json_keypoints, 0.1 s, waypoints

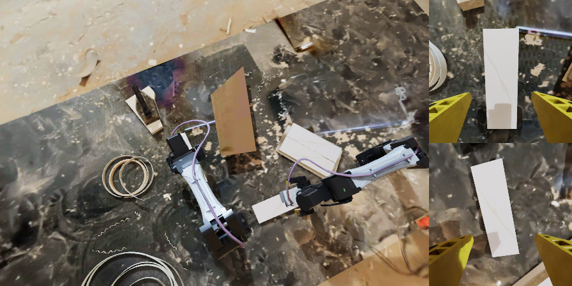R 3 90 100, 3 31 -95, 97 -22 -4, 94. L 341 425 115, 32 0 -95, 2 -100 0, 94. Camera 114 395 1023, 25 -11 -96, -42 -91 0
{"right": {"points": [-0.7, 53.0, 213.9, -52.5, 103.0, 102.3, 58.3, 77.7, 97.5]}, "left": {"points": [302.6, 425.1, 229.2, 341.9, 368.5, 115.6, 339.8, 482.4, 115.3]}}

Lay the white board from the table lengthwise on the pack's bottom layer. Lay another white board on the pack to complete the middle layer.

{"right": {"points": [-11.1, 75.7, 206.4, -65.7, 116.7, 92.3, 48.4, 108.5, 92.1]}, "left": {"points": [302.2, 425.0, 230.1, 341.0, 368.4, 116.3, 339.0, 482.7, 116.1]}}
